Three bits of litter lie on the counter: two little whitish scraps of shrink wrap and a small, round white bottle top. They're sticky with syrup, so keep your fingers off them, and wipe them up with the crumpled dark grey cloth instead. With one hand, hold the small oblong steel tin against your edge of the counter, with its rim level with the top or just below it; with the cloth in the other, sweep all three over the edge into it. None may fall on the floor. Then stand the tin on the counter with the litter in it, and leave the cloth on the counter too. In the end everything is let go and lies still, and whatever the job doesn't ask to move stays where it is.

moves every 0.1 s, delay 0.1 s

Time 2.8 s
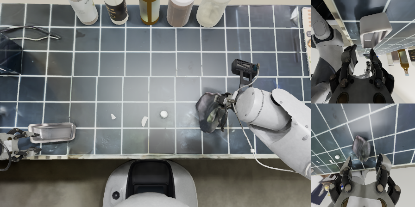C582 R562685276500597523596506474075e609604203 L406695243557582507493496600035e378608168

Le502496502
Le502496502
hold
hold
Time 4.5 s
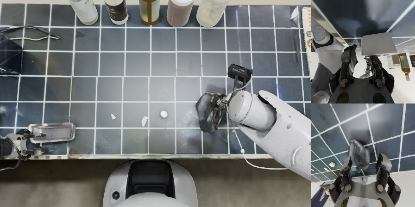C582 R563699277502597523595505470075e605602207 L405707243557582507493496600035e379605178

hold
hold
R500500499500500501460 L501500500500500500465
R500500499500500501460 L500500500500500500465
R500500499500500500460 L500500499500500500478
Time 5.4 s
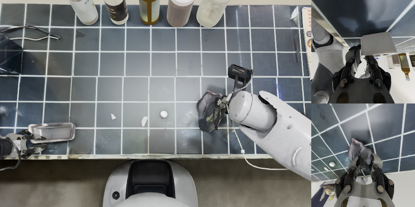C582 R563699277502597523595506470029e605602207 L405707243557582508493496600010e379605178

R500500500500500500472
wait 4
R489500499500502500490 L500496500
R478500499500504500490 L500492500
R463501497500505500490e474488516 L502486497
R456501497500506500490e464483519 L504482493e519475501
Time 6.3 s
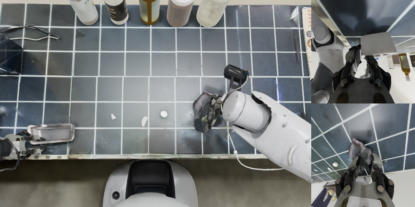C582 R557699276502597523593507464028e602602210 L405706242556582507493497600010e381603177

R456500497500505498490 L506487486e521474500
R456501498500504498490 L506495479
R457501501e452484513 L509499477500501500490
R459501503e448482508 L509498479
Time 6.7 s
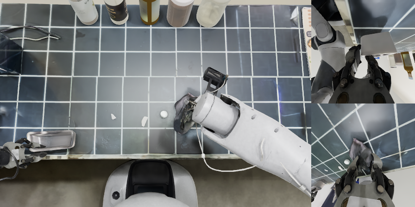C582 R538699274503597522590507457028e588597216 L408702235556582507493496600010e387595176

R464500504 L509498478
R463499504 L508498478
R460500503e452493502 L508498479500501499490
R460501504e448493499 L508498479
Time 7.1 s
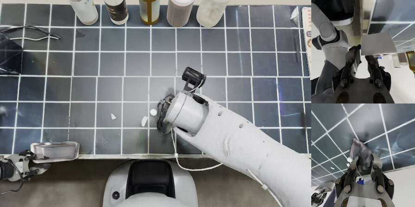C582 R522699274504597522590506457028e570593219 L412702226556582506494496600010e391591171

R463500505 L508499479
R462500505 L509499478501501500490
R459500503e460504500 L509499478
R459500503e460505498 L509498478
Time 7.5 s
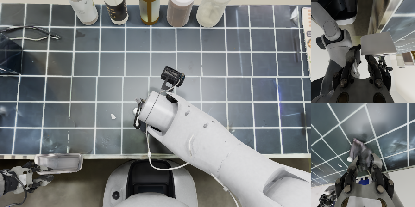C582 R507699275504597522590506457028e553593219 L415702216556582505496496600010e395588167

R461500507501494499490 L509500480
R460501510501489500490 L509502481500501499490
R460502511500482501490 L509508487
R460501512500477500490 L510512492
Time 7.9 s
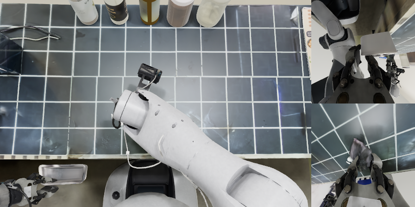C582 R491698277502597524595506468028e542596220 L419703208557582505497496600010e398586164

R461501510499475500490e484518511 L511514497
R460502508499473501490 L510514500
R462502506500473501490 L509514502
R463502504500473500490 L509514502
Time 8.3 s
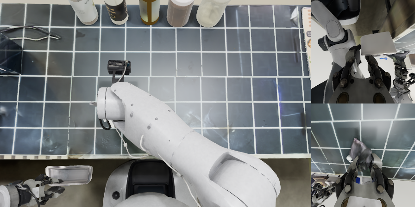C582 R475698281493597522600506506028e536603225 L422709207556582505497496600010e394589165

R464501499500473500490 L510514502
R464501496501473500490e490521511 L510514502
R464502490500474499490e493522512 L510514502
R460502483498474502490 L509514503
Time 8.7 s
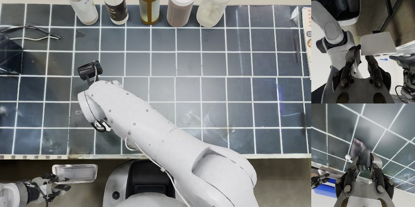C582 R461698280486597519589504544027e530610227 L425716207556582505497496600010e389593168

R463502478499476501490 L509511504
R468501475500479500490 L508508506
R475501473500487500490e497510504 L506503507
R482501473499494501490 L504500507
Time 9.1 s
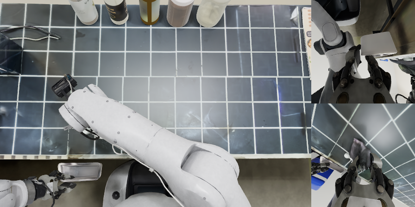C582 R448698272481597514571504570027e526615228 L428720208557582504497497600010e385597170

R489501477498497501490 L502500506
R493500485 L501500505
R496500492e503504504 L501500503
R498501496e503505505 L501499503
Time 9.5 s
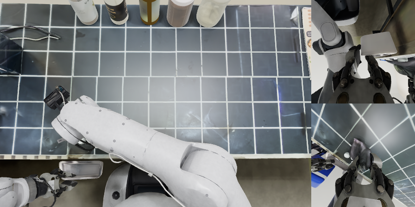C582 R444698265480597512568505573027e526615228 L429720209557582505497496600010e384598170

R499501497 L501499502
L500499502
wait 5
R500500505
R500500510
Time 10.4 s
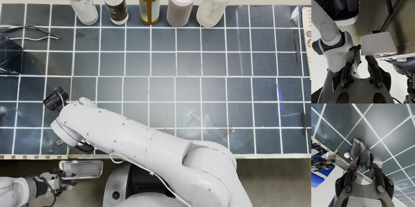C582 R444699264479597511568506573027e526617229 L429720210557582505497496600010e384598170

R495500511
R489500508e496524509
R487500497
R488501487
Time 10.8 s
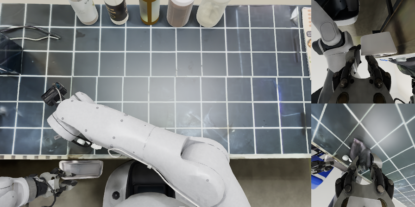C582 R442698267480597512568505573027e525622231 L429720210557582505497496600010e384598170

R491500482
R490500478500501500490
R491500475500503500490
R492501473500504500490
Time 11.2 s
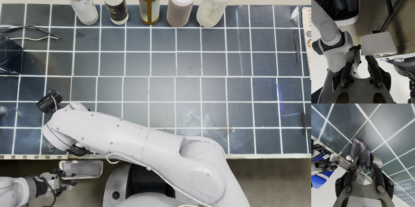C582 R439699260480597512570506571027e525623232 L429720210557582505497496600010e384598170

R495500476500506500490
R496499479500508500490
R497499484500506500490
R497500488500504501490
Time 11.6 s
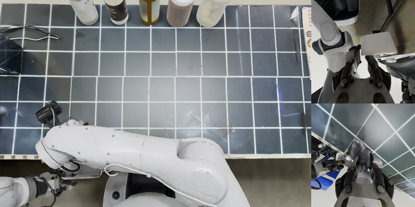C582 R438699251482597514577506563027e525623231 L429720210557582505497496600010e384598170

R497500494
R499500498
hold
hold
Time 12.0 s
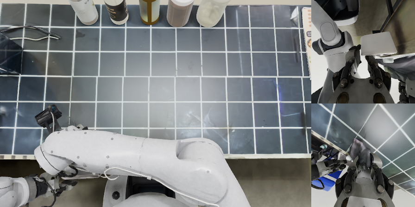C582 R437699249481597514579506561027e525623231 L429720210557582505497496600010e384598170

hold
hold
hold
hold
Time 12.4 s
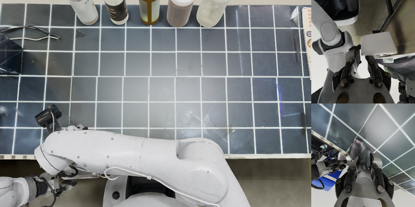C582 R437699249481597514579506561027e525623231 L429720210557582505497496600010e384598170

L492500500
L483500500
L471502500
L466501500
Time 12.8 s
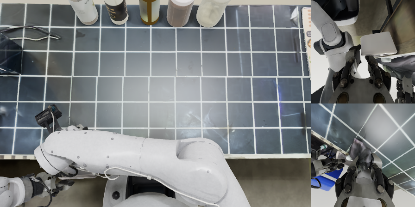C582 R437699249481597514579506561027e525623231 L425719210558581505498496600010e384598170

R499500499 L468501500
R499500499 L473501500
R495499494501497500490 L483501500
R491499489502494501490 L491502499
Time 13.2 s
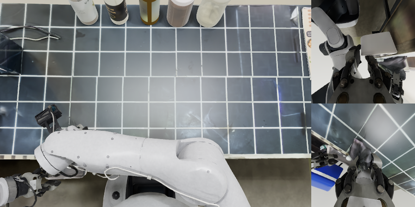C582 R437699249481597515579506562027e525623231 L413719210557582505497496600010e384598171

R488500482501492502490 L498501499
R488500481502491502490
R490500483501493502490
R493500487500495501490
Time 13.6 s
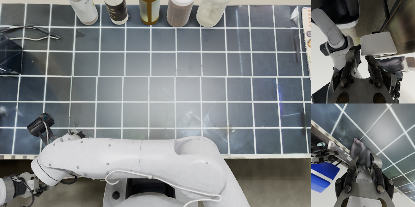C582 R433698244477596516572506569027e525627233 L412720210557582505497496600010e384598171

R501496500499498499490
R506492507497501498490
R514487522497504498490e505480495
R521485531498504497490e508476495
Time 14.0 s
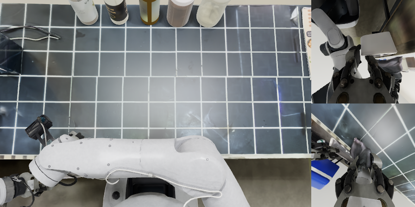C582 R434696244478597512570507571027e525627233 L412720210557582505497496600010e384598171

R529489544502505498490
R532496543501505499490
R533503540500504500490
R532506538500503500490e520495506
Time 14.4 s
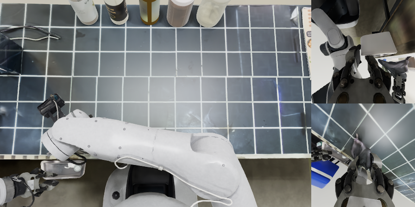C582 R444693259480597513574506567027e531622234 L412720210557582505497496600010e384598171

R524510529e513496503
R518511522
R510510512
R508509509
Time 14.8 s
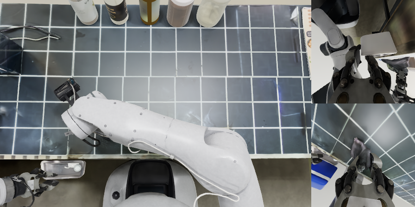C582 R452697270480597514575506566027e536621237 L412720210557582505497496600010e384598171

R504505505
R502502502
hold
hold
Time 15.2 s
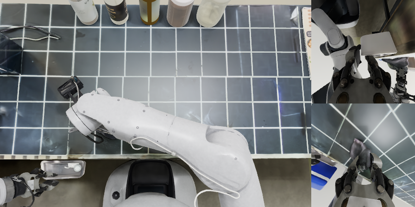C582 R453699271480597513575506565027e537622237 L412720210557582505497496600010e384598171

hold
R501500501500501500540 L500493495
R501500501500501500540 L500487491
R500500500500500500537 L498473493
R500501500500500499517 L497462496
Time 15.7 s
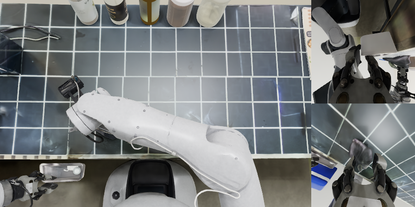C582 R453699271480597514576506565059e537622237 L412716207558582504497497600010e388595170

R501490500500500499505 L495460506
R502480499 L495461514
R505467500 L495477531
R510460500 L494494544
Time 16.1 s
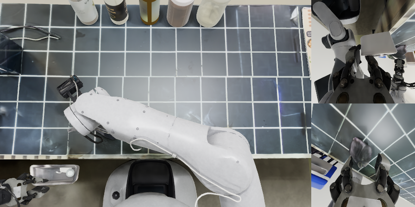C582 R454694271482597513576505565070e538620236 L411701210558582504497497600010e396587167

R521463499 L497502549e476518515
R530470497 L498502549e476520517
R531477497e528473489 L498504544
R526480498e523475487 L498509537
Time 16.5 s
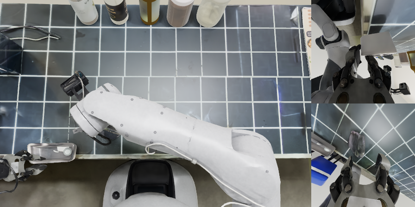C582 R463682270481597513576506565070e546612235 L408702228557582504497497600010e389593172

R521485502 L499512521
R516489500 L501512508
R509495499 L501509502e500501508
R503497499 L500506502e501499508
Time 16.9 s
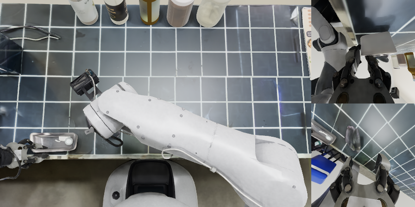C582 R470677270481597514576505565070e553606232 L408706235557582505497496600010e384598178

Re497493494 L499502501
Re497493495
hold
hold
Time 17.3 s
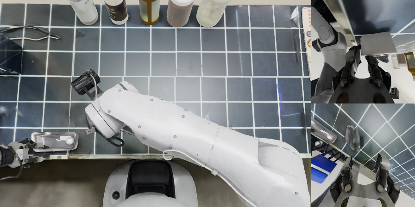C582 R471676270481597514576506565070e553604230 L408707236558582505497496600010e384598179

hold
hold
hold
hold
